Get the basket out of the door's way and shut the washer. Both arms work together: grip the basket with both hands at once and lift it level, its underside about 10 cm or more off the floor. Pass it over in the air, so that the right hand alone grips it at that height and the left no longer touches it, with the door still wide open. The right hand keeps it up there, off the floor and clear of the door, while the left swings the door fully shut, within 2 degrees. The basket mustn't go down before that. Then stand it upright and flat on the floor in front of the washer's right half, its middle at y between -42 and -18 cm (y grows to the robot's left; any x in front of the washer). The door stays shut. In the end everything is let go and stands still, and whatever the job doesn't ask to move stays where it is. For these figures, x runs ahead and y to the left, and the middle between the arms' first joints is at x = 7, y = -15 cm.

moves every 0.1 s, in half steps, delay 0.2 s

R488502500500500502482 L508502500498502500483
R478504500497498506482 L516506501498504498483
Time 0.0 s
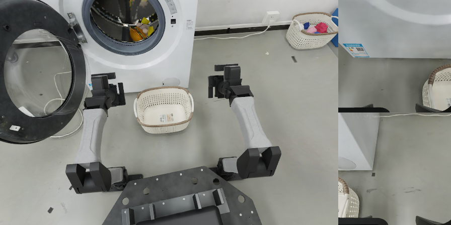C559 R556684389494568573600501507068 L432684378492568573599500510069

R443510498493496513494 L538512501495506495492
R418516495490496521506 L561520499492510490507
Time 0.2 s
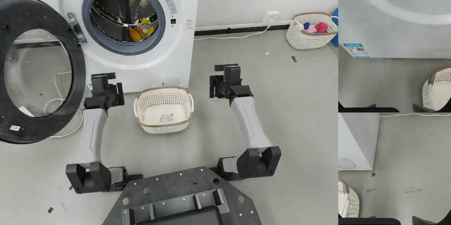C559 R554683389493568573600502508054 L432684378493568573600500509053

R396522493487498526500 L580524499487508481500
R390530491482500529500 L584530495484502475500
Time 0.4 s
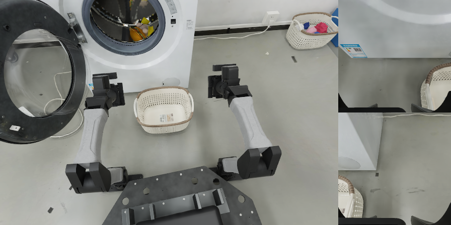C559 R547683388487568573599506512057 L438684379497568574600498505057

R403534494481502527500 L572530493481494470500
R417532497481504523500 L561532489479488470500
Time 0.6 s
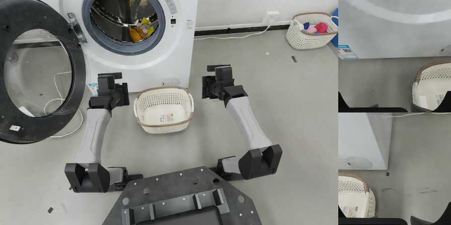C559 R540684387482568571598511513056 L442684379501567574600495504056

R441526501485506517500 L541530487479486474500
R457520502490506512500 L531530486480490478500
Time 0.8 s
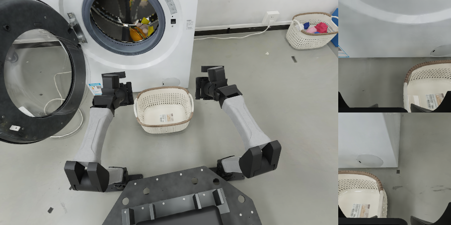C559 R532686386477570567597519513056 L448684379505568573599487506056

R477516506493506507500 L521530486480494486500
R487516506493504505500 L515532485481496490500
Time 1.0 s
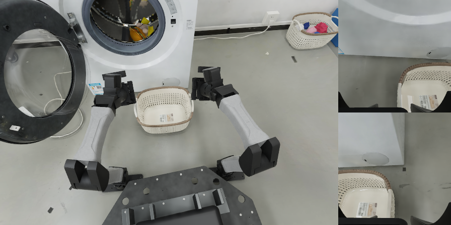C559 R529686386476570567597522512056 L449684380506568573598482509056

R493518507494504501500 L513532484483498495500
R495518507494502501500 L511532484483500495500
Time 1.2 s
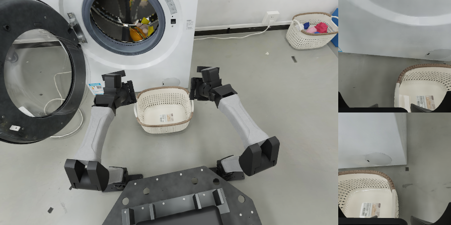C559 R529686386475570567597523512056 L450684380506569573598481510056

R495518507494502499500 L509532485482500497500
R495518507494502499500 L507532485482500497500
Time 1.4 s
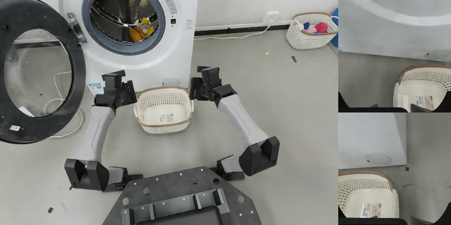C559 R529686386475570567597523511056 L450684380506569573598480510056

R495518507494502499500 L507532485482500497500
R495518505494502499500 L507532485482500497500
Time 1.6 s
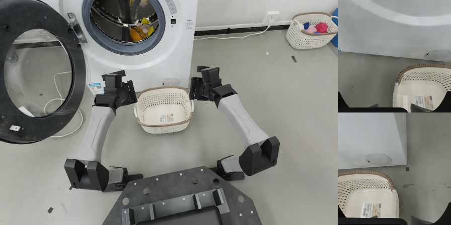C559 R529686386475570567597523511056 L450684380506569573597480510056

R497518506494502499500 L507532485482500497500
R497518506494502499500 L507532485482502497500
R495518505494502499500 L507528487484502497500
R495518505494502499500 L504516489490502498500
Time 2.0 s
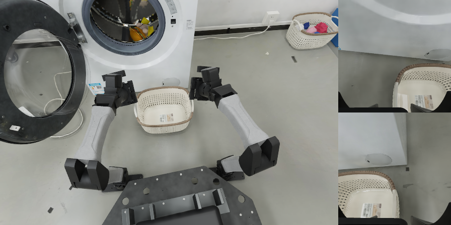C559 R529686386475570567597523511056 L451685379507571570597480511056

R497518507494502499500 L503508493
R497518506494502499500 L503506494
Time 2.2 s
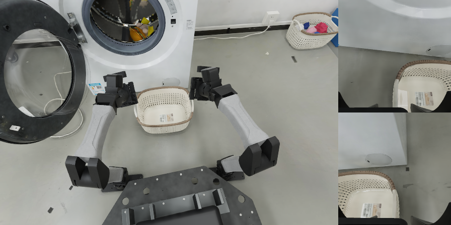C559 R529686386475570567597524511056 L451687378507573568597480511056

R497518506494502499500 L501506496
R497518506494502499500 L501506496
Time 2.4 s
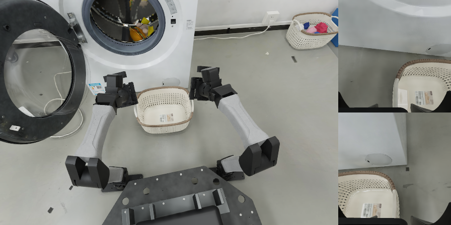C559 R529686386475570566597524511056 L451687378508573568597480511056

R497518506494502499500 L501506496
R497518506494502499500 L501506496
R497516506 L501506496
R497512504 L501506496
R498504502 L501506496
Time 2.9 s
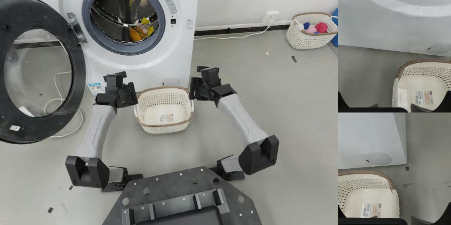C559 R528687386476571566597524510056 L451687378508573568597480511056

L500504498
hold
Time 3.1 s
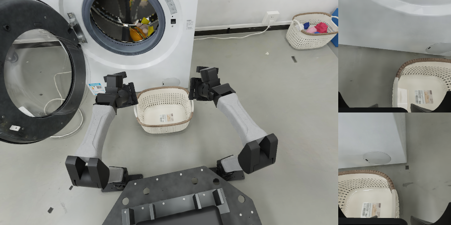C559 R528688386476572565597524510056 L451687378508573568597480511056

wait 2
R498518502 L504518501
R496536501 L508534501
R488570500 L514560503
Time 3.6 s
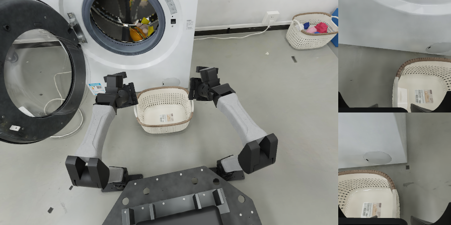C559 R528688386475572565597524510056 L451687378508573567597480511056

R485606493 L520582504
R486614489494500497500 L517576509
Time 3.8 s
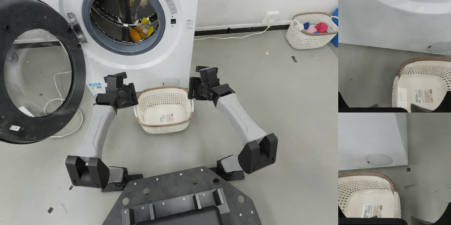C559 R526692387475570567596524511056 L453693376509576565597479511056

R487598493 L513556517510496502500
R491568502 L507530526514496501500
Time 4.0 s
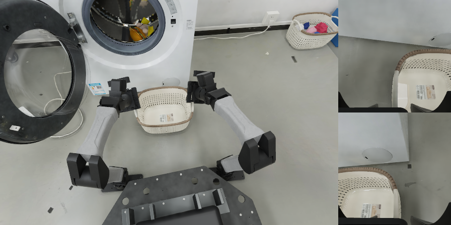C559 R525699385475572565597523511056 L454699375510578562597480510056

R493550505 L503520525514496503500
R500534502500502500460 L498510522514496503460
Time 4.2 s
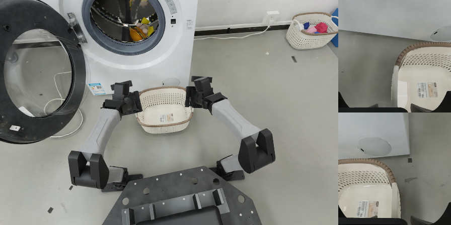C559 R524704385475572565597523511056 L455702375510577563597479510056

R502528498498502500460 L497508518509496504460
R505528493496502497460 L495508513507496503460
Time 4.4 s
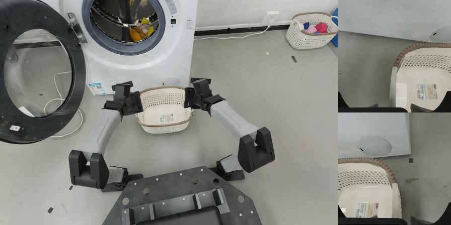C559 R523705387474570566596524511031 L456702376510576564597478510032

R508530489494502497479 L494508511507496503479
R501528486494498499492 L500508510506500503492
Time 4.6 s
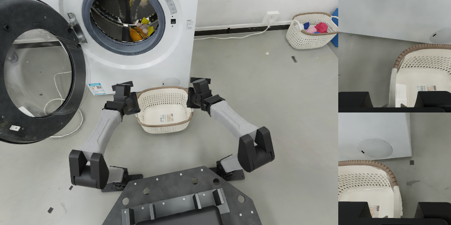C559 R524705388477570567597523510008 L455702377509575565597479512008

R501528484494498499492 L498508510506500503492
R501528484494498499492 L499508508506500503492
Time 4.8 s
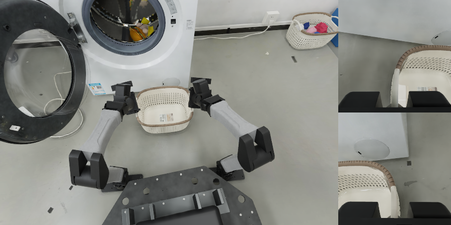C559 R524705388477570568597523509008 L455702377508575565597478512008

R499512484494496501492 L499494508506500503492
R501498484494496501492 L498478510506502503492
R501464484494496501492 L496444509506502503492
R501428484494498499492 L498410510506502503492
R502390488 L498376510509500504492
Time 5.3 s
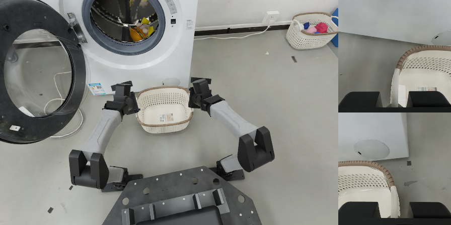C559 R524703387477571567597523509008 L455699377508576564597479513008

R503376486 L499362508509500504492
R504386478492496499492 L500372502
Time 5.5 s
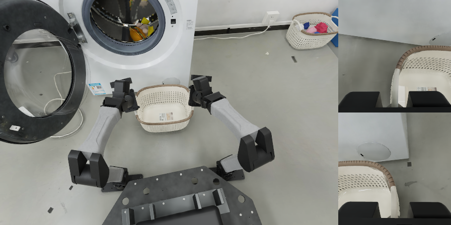C559 R524692389477569569597523509008 L455688378508574567597479512008

R503406472486494497492 L499390496
R504436468482494497492 L500418492
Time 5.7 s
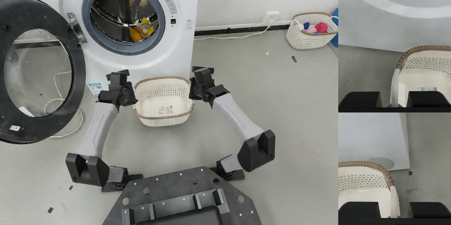C559 R523679390477566571597524509008 L455676379508572569597479511008

R504454466480494496492 L500438490493502503492
R504482466482494497492 L500464490494502501492
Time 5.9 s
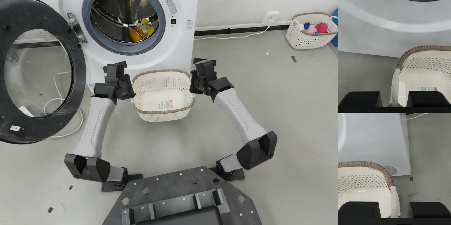C559 R523672391477566571597524509008 L455669380507572569597479512008

R504498466482494497492 L500480490
R502512468484494497492 L501494492
